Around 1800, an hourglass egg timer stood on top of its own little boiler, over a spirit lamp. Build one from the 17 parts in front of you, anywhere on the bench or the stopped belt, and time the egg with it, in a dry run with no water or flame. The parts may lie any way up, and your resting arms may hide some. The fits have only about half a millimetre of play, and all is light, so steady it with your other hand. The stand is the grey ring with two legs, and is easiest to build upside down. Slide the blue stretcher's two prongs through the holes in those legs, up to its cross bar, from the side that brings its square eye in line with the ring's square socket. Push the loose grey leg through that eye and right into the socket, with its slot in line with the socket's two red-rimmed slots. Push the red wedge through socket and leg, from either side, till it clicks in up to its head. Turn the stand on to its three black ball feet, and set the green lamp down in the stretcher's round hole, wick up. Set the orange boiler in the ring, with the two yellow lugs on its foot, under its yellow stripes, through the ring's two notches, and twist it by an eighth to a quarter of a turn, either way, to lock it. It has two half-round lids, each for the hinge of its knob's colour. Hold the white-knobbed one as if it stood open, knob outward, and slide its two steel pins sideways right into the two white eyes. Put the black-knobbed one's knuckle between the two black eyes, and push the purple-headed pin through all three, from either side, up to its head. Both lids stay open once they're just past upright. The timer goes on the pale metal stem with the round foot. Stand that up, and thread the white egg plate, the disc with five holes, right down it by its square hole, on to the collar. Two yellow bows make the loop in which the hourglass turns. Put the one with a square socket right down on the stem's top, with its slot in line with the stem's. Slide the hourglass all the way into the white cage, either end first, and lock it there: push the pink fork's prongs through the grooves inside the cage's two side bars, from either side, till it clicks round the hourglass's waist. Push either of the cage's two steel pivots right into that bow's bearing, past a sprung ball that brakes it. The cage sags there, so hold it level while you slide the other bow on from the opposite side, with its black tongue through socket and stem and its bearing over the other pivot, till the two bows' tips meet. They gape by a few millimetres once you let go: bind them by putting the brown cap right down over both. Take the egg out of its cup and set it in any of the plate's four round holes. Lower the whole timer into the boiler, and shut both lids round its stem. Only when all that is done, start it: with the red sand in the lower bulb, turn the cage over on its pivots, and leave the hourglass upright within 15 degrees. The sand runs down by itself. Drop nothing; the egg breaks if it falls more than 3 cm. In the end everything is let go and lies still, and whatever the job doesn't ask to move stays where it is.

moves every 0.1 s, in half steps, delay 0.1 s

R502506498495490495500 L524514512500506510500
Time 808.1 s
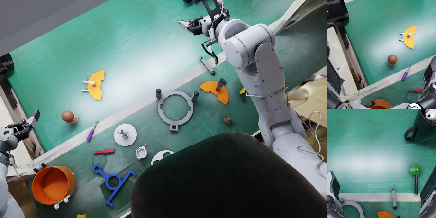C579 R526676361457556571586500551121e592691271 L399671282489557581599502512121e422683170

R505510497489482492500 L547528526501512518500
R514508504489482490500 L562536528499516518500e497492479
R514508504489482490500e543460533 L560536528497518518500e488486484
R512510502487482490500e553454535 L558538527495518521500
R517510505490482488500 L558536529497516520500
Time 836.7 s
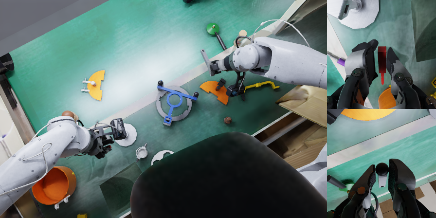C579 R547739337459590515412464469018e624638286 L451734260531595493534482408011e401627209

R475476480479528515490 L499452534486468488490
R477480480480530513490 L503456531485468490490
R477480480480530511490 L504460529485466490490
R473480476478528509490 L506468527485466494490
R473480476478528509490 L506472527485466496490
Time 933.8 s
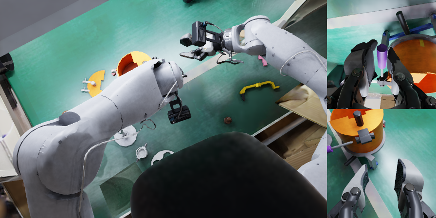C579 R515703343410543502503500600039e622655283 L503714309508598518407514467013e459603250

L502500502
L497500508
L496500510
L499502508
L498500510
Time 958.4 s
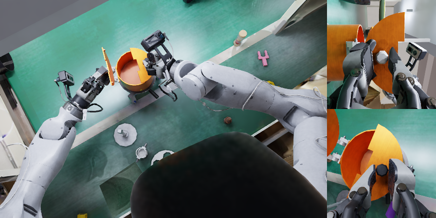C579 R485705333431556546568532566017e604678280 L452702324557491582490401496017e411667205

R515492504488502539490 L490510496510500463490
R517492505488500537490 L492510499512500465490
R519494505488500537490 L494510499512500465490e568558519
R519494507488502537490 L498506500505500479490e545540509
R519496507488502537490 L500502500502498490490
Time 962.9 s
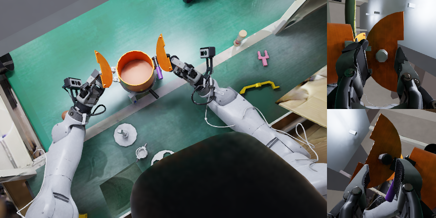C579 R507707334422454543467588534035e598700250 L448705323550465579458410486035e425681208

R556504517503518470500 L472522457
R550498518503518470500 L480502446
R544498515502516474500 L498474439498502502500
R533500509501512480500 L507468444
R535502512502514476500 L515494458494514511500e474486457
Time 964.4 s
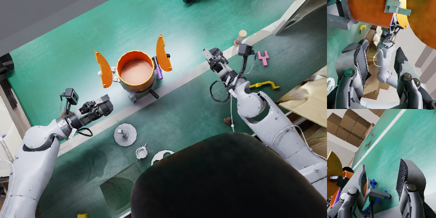C579 R541714347446509583557577529046e620694231 L456715300581516557502403525035e407666195

R555514521503524470500 L528508486476506527500
R555514523503522470505 L530502487474502524500
R555516523503522470505 L532496489472498522500
R555516525501520470500e495504505 L530494489472492522500e492486489
R553520525501520468500 L530492489475490520500e495492491
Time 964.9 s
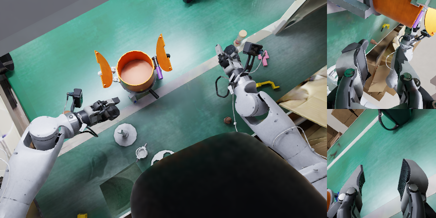C579 R556718353469520593581557515051e621693231 L462718297574548548522416550035e403659194

R553520525501520468500 L532488489475488518496
R545522521499518469500 L530490489475486520500
R543522521499518467500 L530484489477484519500
R544522519499518467500 L532484487477484517500
R540524518497518467500 L533484485477482517500
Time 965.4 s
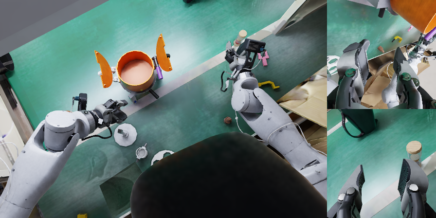C579 R570724359494526596595530498051e619694235 L468717294556572542527437573032e403658195

R540524518497518465500 L531486485477482517500
R536522518499516465500 L534492475479482519500e511504534
R536524518499516467500e471514520 L533496469480482521500e506488541
R520514511499510482500e473516504 L532504454480486527495
R504508503 L531510446481486529495
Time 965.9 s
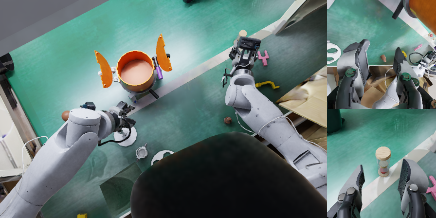C579 R580730363516526595598501483051e616695241 L474716288534588533521459589031e406659203

L534518439484490524500
L533524434487494520500e504474541
Re484510487 L525526441489494519500e504468541
Re480514483 L519528442491500517500
R500504498 L522532441492500513500
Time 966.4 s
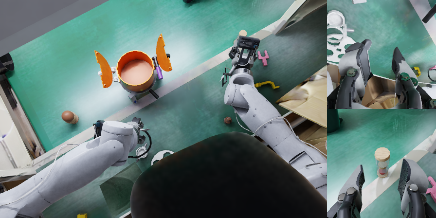C579 R580730363518526595598500482051e613697240 L481721274513596524518474595027e408656212

L524536435492498513500
L517524454493500507500e506488523
Re480512483 L519524454494502501500e503482521
Re477514480 L515528454495500505500
R503504496 L526538437491500503500
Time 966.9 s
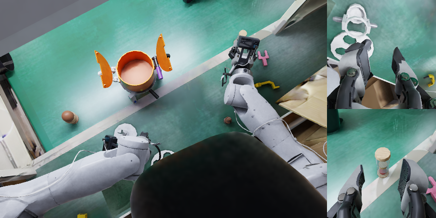C579 R580730363517526595598500482051e610698238 L485728261505598519518481596027e410656217

L519526458494500501500
L519526456492500499500e506492515
Re480510487 L524532449490498496500e507494517
Re476512484 L526538439490500496500
L516524462
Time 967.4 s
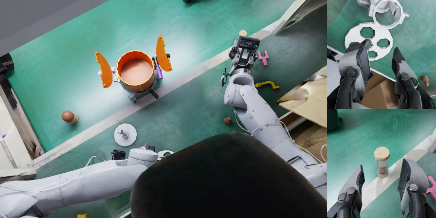C579 R580730363518526595598500482051e608699236 L491736249506599512516487598027e413658219

L521526457492500497500
L526532449491500494500e511508508
L530538440487500492500e511508508
Re480508489 L514526464492500497500
Re478510486 L513520472494498497500
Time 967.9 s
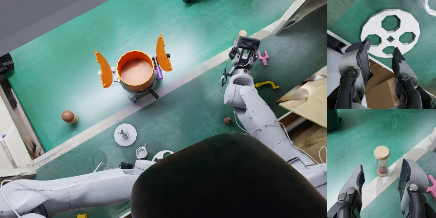C579 R580730363518526595598500482051e607700235 L497744238510599505515494599027e415661219

L517520470495498495500
L515520470493500495500
L512516476495500495500e504502503
L509514481497500495500e503500505
L506510485496500497500
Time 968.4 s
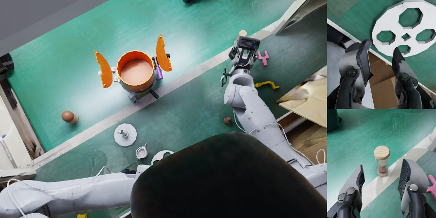C579 R580730363518526595598501481051e604701234 L500748232515599500514498599027e416664219

Re483506491 L504508488
Re483506491 L506508489
L506508489496500497500
L506508487
L504508488
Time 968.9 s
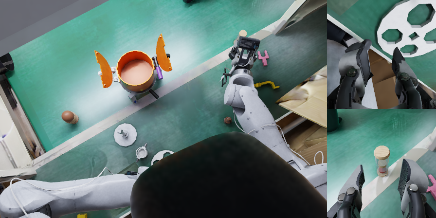C579 R580730363518526595598501481051e602702233 L502750229516599498514499599027e416665219

L501506492
L501502496
hold
hold
hold
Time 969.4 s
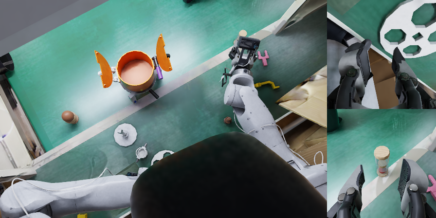C579 R580730363518526595598501481051e602702233 L502750228517599498514500599027e416665218

hold
R503508521 L500522498498498498500
R506516539 L502536500
R508514540 L498538500
R507510533 L500526498
R506510527 L500518498
R504508523 L500512498
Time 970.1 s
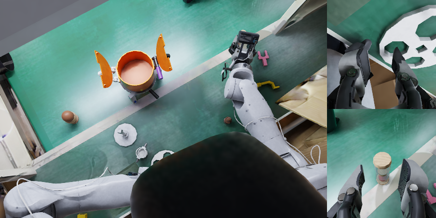C579 R581734370517526595598500482051e600702239 L503757228518598497513500599027e418667218

R503506519 L500510498
R502506514 L500508498
R502504511 L500506500
R502504511
R502502512
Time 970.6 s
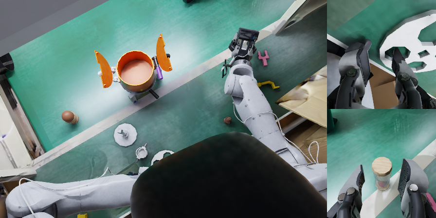C579 R582736374518526595598500482051e598702242 L503759228518598497513500599027e418668218

R502504512
R502502511
R501502506500500500468 L500500500500500500472
R499498504500500500468 L500500500500500500472
R500498502500500500479 L500500500500500500484
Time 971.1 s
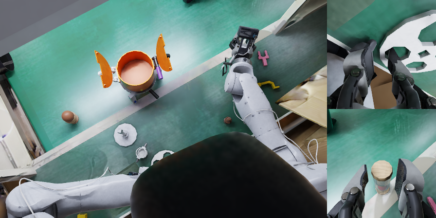C579 R582736376518527595598500482036e598702244 L503759228518598497513501599012e418668218

R500498500500500500490 L500500500500500500493
R500498500500500500490 L500500500500500500493
R500498502500500500490 L500500500500500500493
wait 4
R498470498500498500490 L497472506
R495442493498496500490 L494442511
R482436473497486504490 L489436508495500491493
R471452453493476507490 L482448497490502484493
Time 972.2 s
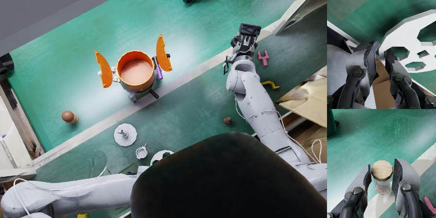C579 R581730375515529595599501484031e601701242 L502753228519598495514502599008e416665217

R475472452491478507490 L476462496490500486493
R478472450495478507490 L476466488488502484493
R471472443494474509490 L475466478485502481493
R476478446493478507490 L475472480484500483493
R476478446495478507490 L471468481485504481493
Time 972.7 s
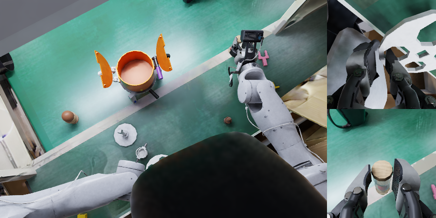C579 R573723362492536593599509505031e613697233 L497743224533593482518512598008e406656209

R471476441494476509490 L463460478485508481493
R475480443494478509490 L460462484488506484493
R474480445496480510490 L455462491491510491493
R473482441496478510490 L444458493494518497493
R469482438496478510490 L441454501498520500493
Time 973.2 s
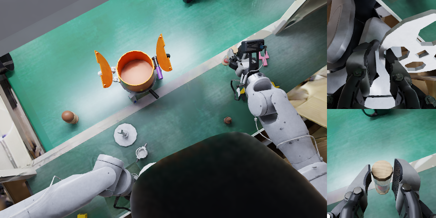C579 R565717348470538587595518525031e621692223 L488734217543584467530522593008e400646200

R469486438498478510490 L442462511503520505493
R466488436500478512490 L440470519507520509493e498396540
R468490436500478512490 L432472520510522514493
R482494461499488508490 L453482515507514509493
R482496461501488506490e499492469 L457486517507514509493e510434524
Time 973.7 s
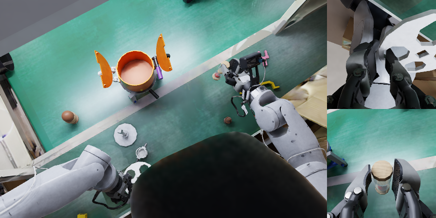C579 R556714333450535579586528543031e626687214 L474726219532587462545521587008e399628204

R468492448502482511490 L444484522508518511493e518420527
R463494438502480512490 L428482533512520516493
R478496460501488506490 L452488523508512511493
R476500460503488507490 L454488523509512507493
R461496449507484509490 L443486525509516507493e516446502
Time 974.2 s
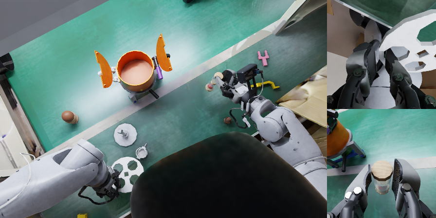C579 R549712322437529572577533555031e627684207 L461723224520591465555520581008e402614207

R455502438505480509490 L432482536510516512493e518444501
R470500459503486507490 L452488525507510509493
R469502463505486507490 L455488527507510505493
R457500453509482507490 L446486534509514506493e516460501
R450504444507480507490 L436484545511516506493e526448504
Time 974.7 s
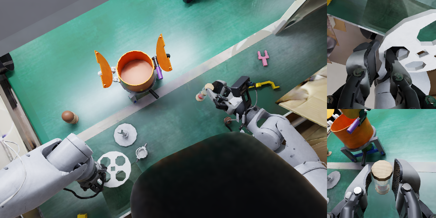C579 R539711310425519563566534567031e627682205 L448720231510595469564518575008e405604207

R467502462503488505490 L453486527507512505493
R465502466506486503490 L464486535508510501493
R452500458512482504490 L466484551511514498493e528462515
R443500451511478506490 L455480564514516500493e533458519
R463500468506486503490 L464484539508512503493
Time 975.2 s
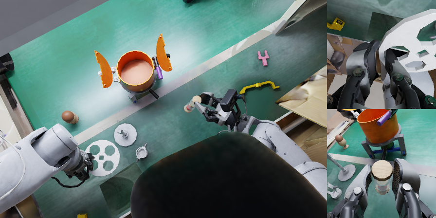C579 R528711299415512552553531579031e627682205 L438716241507597476573511567008e410596209

R462500474508486501490 L489486545509510497493
R451500466512482502490 L504484561512514490493
R441498460512478502490 L507480574514516490493
R462498474508486501490 L504486549509510493493
R459496475508484501490e484518514 L503494519504504499493
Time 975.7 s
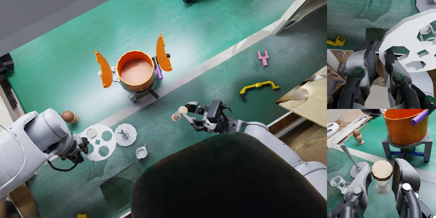C579 R516712291408507539540524588031e625686209 L436712255509598484581502559007e413593212

R444498467510478500490 L500500502
R438496468512478500490
R438494470512478498490
R434494469513476496490
R442492473511478498490
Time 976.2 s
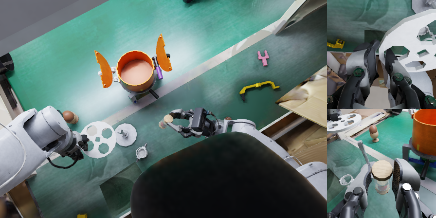C579 R503712282403507522523515596031e621691215 L435712256509598485581501558007e413593213

R442490473511476498490
R436492468513472494490
R447490475511478496490
R447488473511476496490
R441492466511470492490
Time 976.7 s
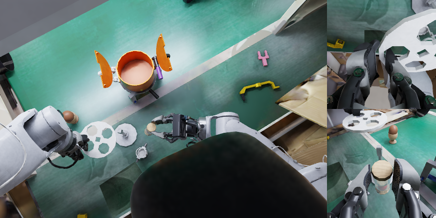C579 R489711275401511501501505600031e614697226 L436712256509598485581501558007e413593213

R457490479509480495490
R462486474507480495490e481504556
R460494455508470489490e479502572
R474494445508466487490
R492496450504474488490
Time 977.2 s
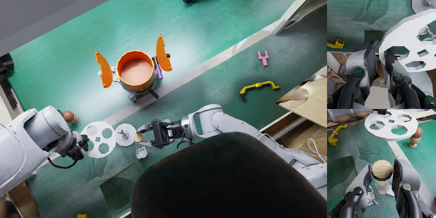C579 R478710265404520478478499597031e608699239 L436712256509598485581501558007e413593213

R499496455503480492490
R499494469503486496490e508486542
R501504482500492498490e514484539
R506518489501494496490
R506520489
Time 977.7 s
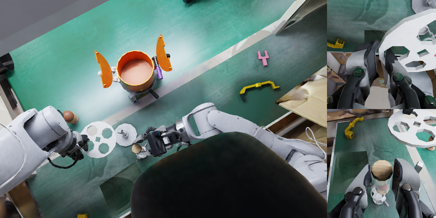C579 R478710257409526466465499594031e608697248 L436712256509598485581501558007e413593213

R504514490
R504512490500496500490e509490518
R504512490e510486526
R505514497
R505512495
